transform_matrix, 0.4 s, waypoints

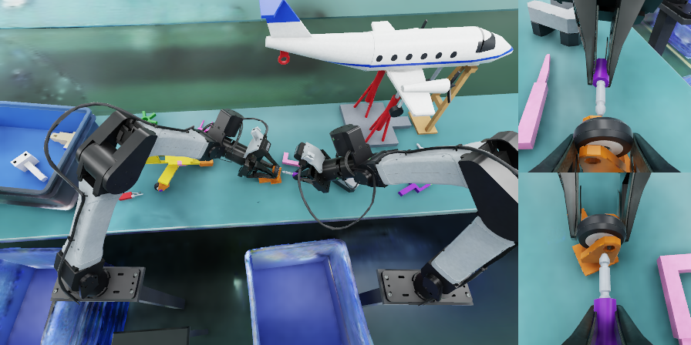R 289 -107 38, 20 73 -66, 96 -26 0, 12. L 307 -35 36, -29 -89 -35, -96 26 13, 35. Camera -85 -3 714, 49 1 -87, 1 -100 -1
right matrix: 0.170 0.965 0.201 0.289 0.634 -0.263 0.727 -0.107 0.754 0.004 -0.657 0.038; gripper: 0.012
left matrix: 0.024 -0.957 -0.288 0.307 -0.370 0.259 -0.892 -0.035 0.929 0.128 -0.349 0.036; gripper: 0.035

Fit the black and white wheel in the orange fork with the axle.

right matrix: 0.172 0.965 0.199 0.293 0.634 -0.263 0.728 -0.108 0.754 0.001 -0.657 0.038; gripper: 0.000
left matrix: 0.016 -0.960 -0.279 0.312 -0.362 0.254 -0.897 -0.036 0.932 0.115 -0.343 0.037; gripper: 0.024
